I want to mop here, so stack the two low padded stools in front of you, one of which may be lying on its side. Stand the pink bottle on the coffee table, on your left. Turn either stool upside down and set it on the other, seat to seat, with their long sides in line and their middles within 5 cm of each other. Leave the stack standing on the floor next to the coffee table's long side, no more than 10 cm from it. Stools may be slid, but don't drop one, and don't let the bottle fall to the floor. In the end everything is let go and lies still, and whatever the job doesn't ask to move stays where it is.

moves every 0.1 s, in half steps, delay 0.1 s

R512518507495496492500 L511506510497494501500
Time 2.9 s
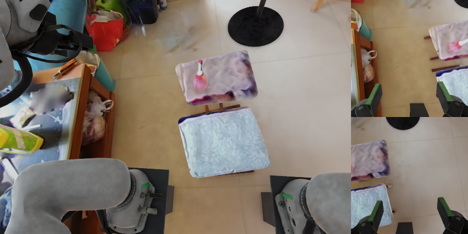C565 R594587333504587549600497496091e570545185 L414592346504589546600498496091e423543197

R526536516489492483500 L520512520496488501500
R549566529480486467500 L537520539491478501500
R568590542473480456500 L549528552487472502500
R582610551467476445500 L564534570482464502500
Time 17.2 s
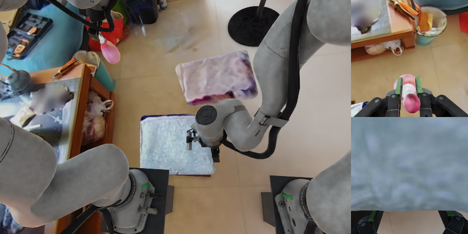C565 R504722300509599490500510599091e566566319 L385628402445584503508501600026e416525289

R366520513499514504500 L359504459503478499490
R366520513501514504500 L363510450503478499490
R366520513500514506500 L366514441503478499490
R367522513498514506500 L367518432503480499490
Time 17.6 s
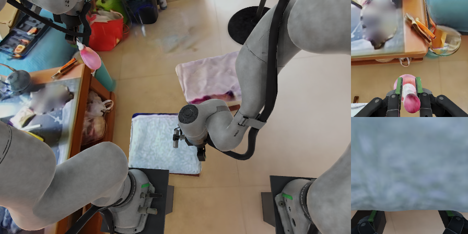C565 R490722301509599490504510599091e559570319 L362628394445584496494501600026e412525287

R369522514499514504500 L368518429503480499490
R370522517499514504500 L368518429503480499490
R370522517499514504500 L368518429503480499490
R374524518499514504500 L370518431503480499490
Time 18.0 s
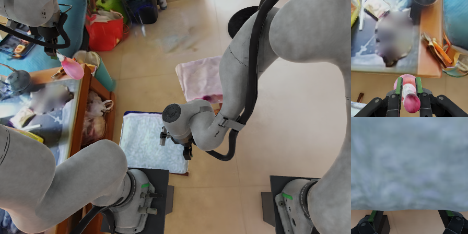C565 R473721303508599490509510599091e551574319 L338629380446584488479501598026e408524284

R378524519499514504500 L370520431503480499490
R387524518499512504500 L376520438501482498490
R395524519499512504500 L382522444501484498490
R404526518497510503500 L400524459501486498490
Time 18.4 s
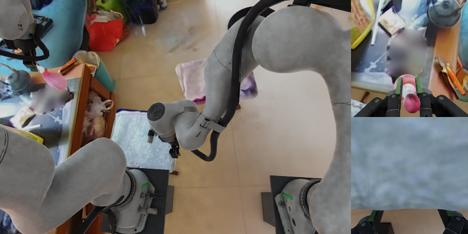C565 R462721305507599490513509599091e545578318 L322629368448584483469501595026e405524283

R411526517497510503500 L411524474501488498490
R431526513497508503500 L440524495500494500490
R450526509497504503500 L461522513
R464526506 L479522522
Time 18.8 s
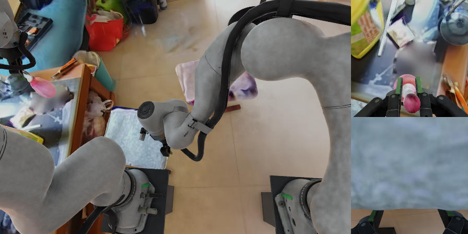C565 R454722307506599489517510598091e541581317 L312629362449584480463501593026e403525282

R473526503 L484520526
R476524502 L485520524
R476522502 L485518524
R476522502 L485518524
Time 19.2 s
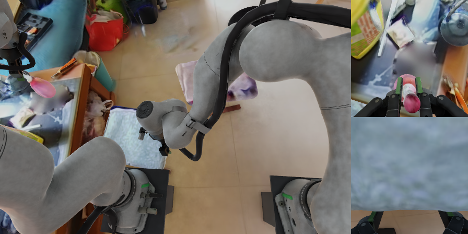C565 R454722307506599489517510598091e540582317 L312629362449584480463501593026e402525283

R476522502 L485518524
R476522502 L485520524
R477520500 L485520522
R480516501 L486518521
R487510502 L488514517
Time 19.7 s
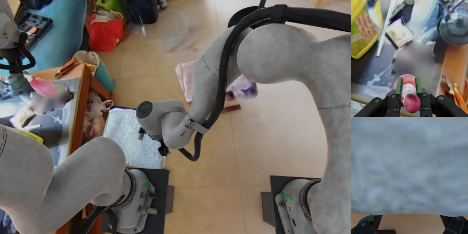C565 R452724307506599488517511598091e540585317 L312630363450584480464500593026e402525283

R491504501 L488512515
R496500501 L488510515
R496498501 L489510513
L489510513
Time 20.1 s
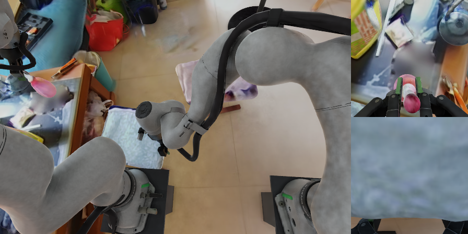C565 R451725307506599488517511598091e539586317 L312630364450584480464500593026e401526284

L489510513
L489510513
L489510513
L490510511
L493508508
L494504504
L495500502
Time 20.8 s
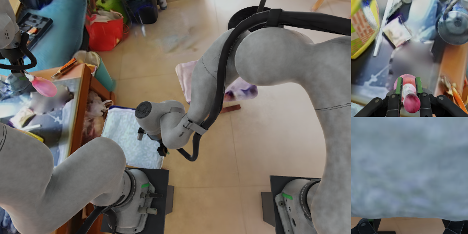C565 R451725307505599488517511598091e539586317 L311632365450584480464501593026e401526285

L496496501
L496496499
L497496497
L499496497
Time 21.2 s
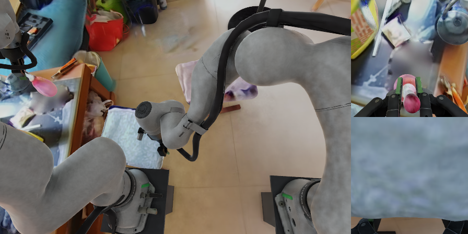C565 R451725307505599488517511598091e539586317 L311632365450584480464501593026e400527286

L499496497
L499496497
L499496497
L499496497
L497496497
L499496497
L499496496
L499498497
L501498496
R527498495 L501516498
R550494491 L501534498
R583490494507500498500 L501550496
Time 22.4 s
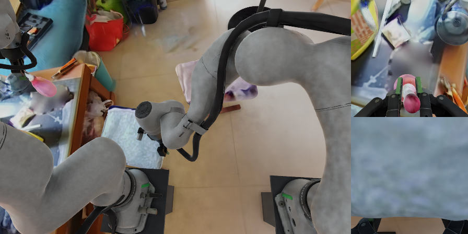C565 R450724306504599487517512598091e540585317 L310633366449584480465501594026e400527286

R616486504512500496500 L501560496
R640480536532502493500 L504554495
R653470564551502489500 L506544494
R661460589567502486500 L506534494
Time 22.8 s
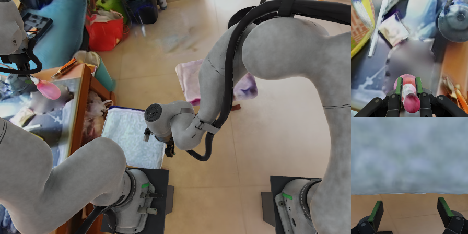C565 R463724309504600497516502599091e542577316 L310641366449584480466502594026e397529289

R662450599574500484500 L507528492
R655446607579500486500 L507518492
R650446610581500487500 L507512492
R634454604581502487500 L508510490504496501540
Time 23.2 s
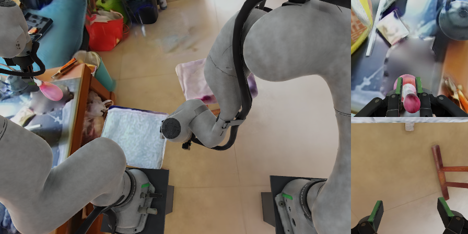C565 R483721324510594533513466593091e540565310 L309643366449584480466502594026e397530290

R617462594581502489500 L508510490504496501540
R596470582582500491500 L523488496504496501540
R580476572582498491500 L536468500502496501540
R569484568582498491500 L557436506503496499538
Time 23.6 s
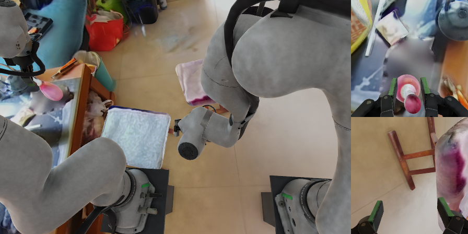C565 R500717338516570570509428569091e531563303 L310641368448583481467500594057e398529289

R562494565579496493500 L576412508503494499529
R558504564579496493500 L593412515499502496520
R557510565579494493500 L604422519498512495511
R553516566577494494500 L616454527495534492500
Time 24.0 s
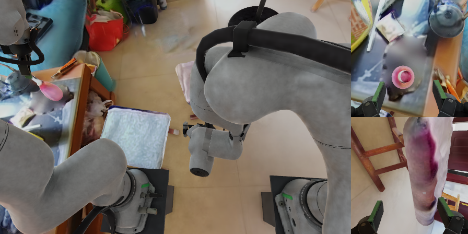C565 R508715345518541589504409541091e521572299 L319629373447583484470499595082e403526286

R546520566574494495500 L625484531493550489500
R539520557563494495500 L634508534492562487500
R533520548555494496500 L638520537492568487500
R522514533537496498500 L637524539492570487500
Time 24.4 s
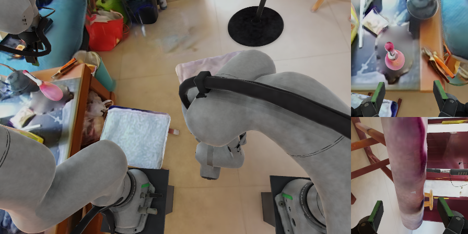C565 R514716353517510598500401510091e513589297 L336626384446584498500503600082e409524283

R513508522523498500500 L637524539494570487500
R506502513515498501500 L636522541494570487500
R505496508510498502500 L634522540494570487500
R507494505508498501500 L634520542494570487500
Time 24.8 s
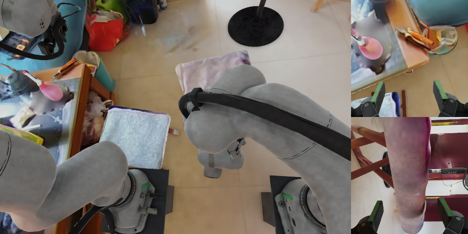C565 R514718355516503599500400503091e511597296 L355629395452587515537505593082e412523282

R509494503506498500500 L632520542494570487500
R511494504506500500500 L629520543492572487500
R511496504506500500500 L628520545491572488500
R511496504506500500500 L628524546493572489500
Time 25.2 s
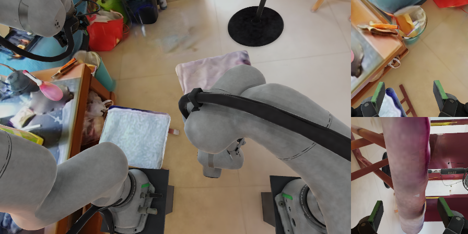C565 R514718355516503599500400503091e511597296 L376630406467590530573505568082e414523283

R512496502506500500500 L628528551493572489500
R512496502506500500500 L626532552494570487500
R512496502506500500500 L621532555492568487500
R514496503506500500500 L602526552493558489500
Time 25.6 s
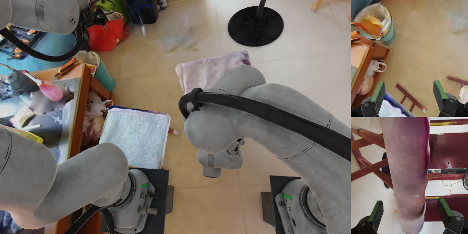C565 R514718356516503599500400503091e511597296 L392632413481591536592504540082e415524285

R515496501506500500500 L586522550495550490500
R513498500506500500500 L555518535496532492500
R513498500 L529516519498516493500
R511498500 L511512506498504493500
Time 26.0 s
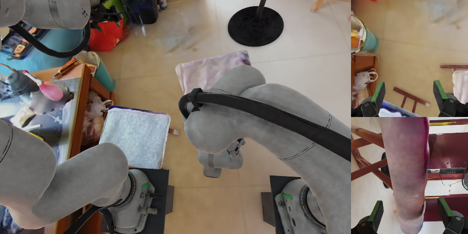C565 R514718356516502599500400502091e511597296 L403634419490592537598503519082e414525289

R510498502 L504510499498500493500
R510498502 L505508498498498493500
R510498502 L507508498498498493500
R510498502 L508508496498498493500
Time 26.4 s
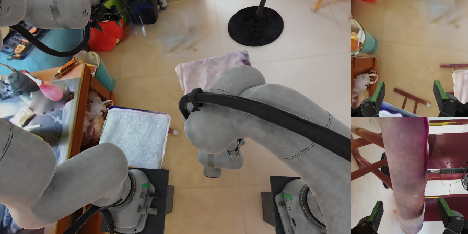C565 R514718356516502599500400502091e511597296 L402634419491592537598503518082e413526290

R510498502 L508508496498498493500
R508500501 L508510496498498493500
R506500500 L508510496498498493500
L508510496498498493500
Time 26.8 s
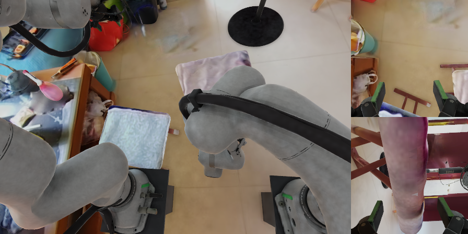C565 R516717356516500599500400500091e511598296 L402634419491592537598503518082e413526290

L508510496498498493500
L508510496498498493500
L506510496498498493500
L506508496
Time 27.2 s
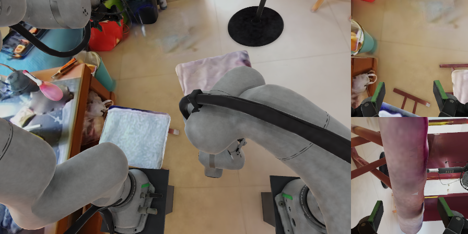C565 R516717356516500599500400500091e511598296 L403634419492593537598501518082e413526290

L503506497
L503504497
L503502497
L503502497
R502500518500494500500
R504500536500488500500
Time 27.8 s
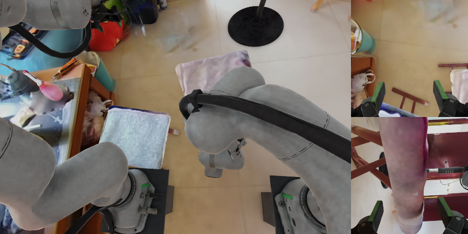C565 R516717356516500599500400500091e511598296 L403635419493593537598500518082e413526290

R504502553498480499500
R505506563496476499500
R506510564494474500500
R507512562494474500500
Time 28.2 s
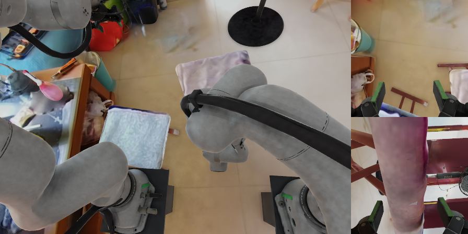C565 R517716365507497600500400497091e512598297 L403635419493593537598500518082e413526290

R507512558494476500500
R506512553494476500500
R503514533492484499460
R501514515492490499460
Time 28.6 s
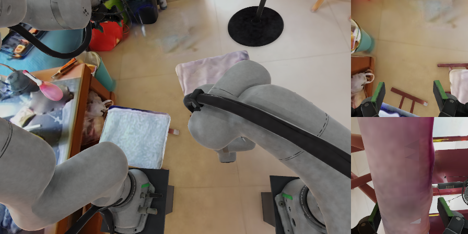C565 R518716374496497600500400497088e513599298 L403635419493593537598500518082e413526290

R497514503492494499460
R496502505496496501460
R496500505496496501460
R496500505496496501460
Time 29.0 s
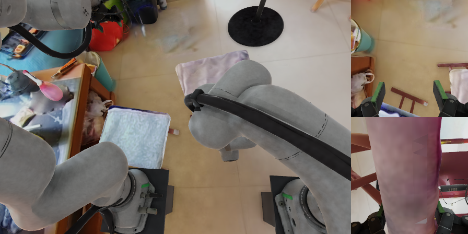C565 R519718374495499600500400499074e513599299 L403635419493593537598500518082e413526290

R496500505496496501460
R496500505
R496500505
R496500505
R496500505
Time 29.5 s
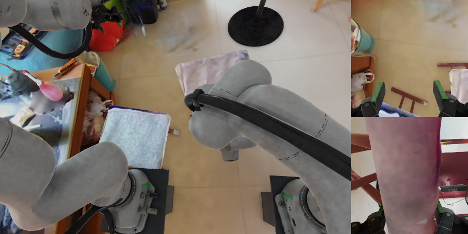C565 R518718374494499600500400499075e513599299 L403635419494593537598500518082e413526290

R497500503
hold
R497492509494502500490
R496486518490502498490
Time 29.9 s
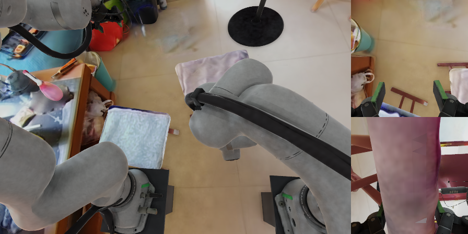C565 R518718375493500600500400500075e514598299 L403635419494593537598500518082e413526290

R493478525486504497490
R491474531484508498490
R483466536480514497490
R477460540477520498490
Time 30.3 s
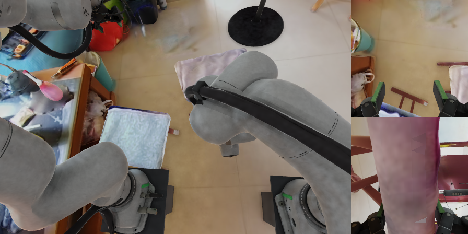C565 R515714379494506600499400506075e516591300 L403635419494593537598500518082e413526290

R472456543473526499490
R468454542473530499490
R467452539473532499490
R468452535473536499490
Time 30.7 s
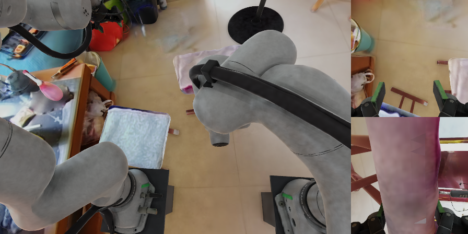C565 R510708388503519598498402519075e520579302 L403635419494593537598500518082e413526290

R474454531473540503490
R478454532473544505490
R482454532472550507490
R485452535472552507490
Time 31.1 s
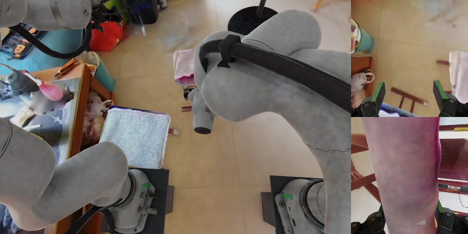C565 R506702394518533592503406533075e525571303 L403635419493593537598500518082e413526290

R492452533470552506490
R497452531470552506490
R510456521471552509490
R519460513473552509490
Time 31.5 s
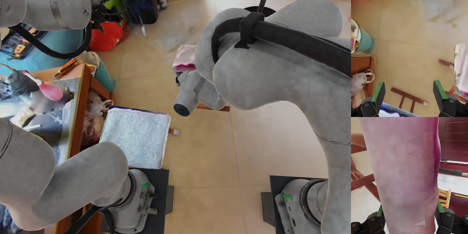C565 R505697399536549579515413546075e531567306 L403635419493593537598500518082e413526290

R529466502474550512490
R536470494474550512490
R542474485474550514490
R544476478472550513490
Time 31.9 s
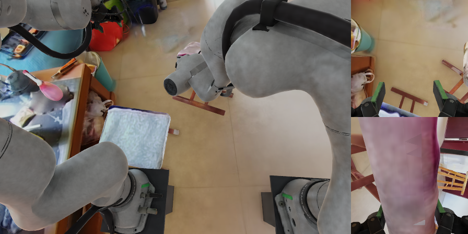C565 R510694401548561563533421552075e537564308 L403635419493593537598500518082e413526290

R556474469469546514490 L523494485499502497500
R567470463468542518490 L545488470496504492500
R574464455468534518490 L568480454495506490500
R580458448470526519490 L576476444496508488500
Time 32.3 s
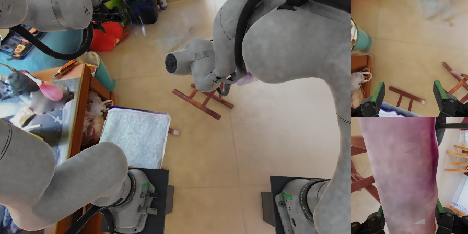C565 R521694399549577541554436555075e547560311 L410634416499594535599495516082e415524287

R584448443473518516490 L578472439496508488500
R559440454482512508490 L552478451496506492500
R549436454487512506490 L549480452496506494500
R538438454489516507490 L554480451496506492500
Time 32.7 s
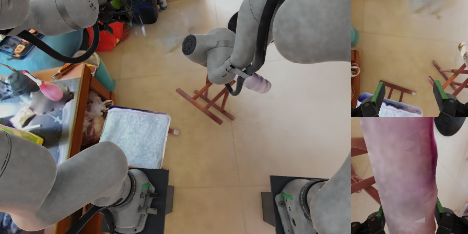C565 R531694395545584530562446557075e555556311 L420631409504594533599491514082e420522281

R535442451488520510490 L567478450497506490500
R528446459489516507490 L553480460498506493500
R527452461491520507490 L558478457498506493500
R524456462493524508490 L563478455497506490500
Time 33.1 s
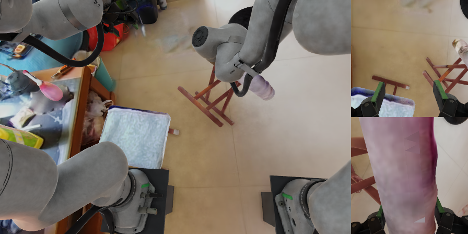C565 R537693390541588523570453554075e560551309 L428629402510594531598486511082e424520275

R523460460495528509490 L575476451496508488500
R514458467495524507490 L559478462499506491500
R515460465497526508490 L562480463499506491500
R514462462499530508490 L567482461497506490500
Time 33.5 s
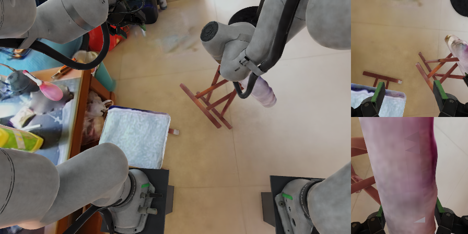C565 R542694386538591516578459547075e563550309 L438627396517594529598480508082e428519269

R515466459498534510490 L580484457496508488500
R511464464497528508490 L563486468499506491500
R513466464497530508490 L567488469499508491500
R514466462497532509490 L571490468498508489500
